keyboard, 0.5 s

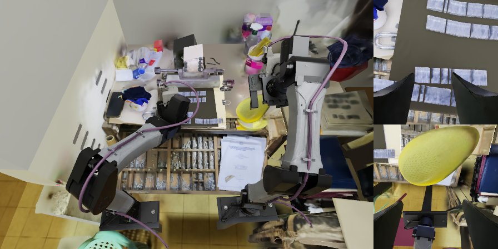R 254 550 405, -3 88 47, 100 -1 7, 87. L -66 711 476, -8 55 83, 99 -5 13, 55. Camera 745, -1 86 51, 100 1 0

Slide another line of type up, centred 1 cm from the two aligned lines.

L> a22 r44 w12 i5 q3 l1
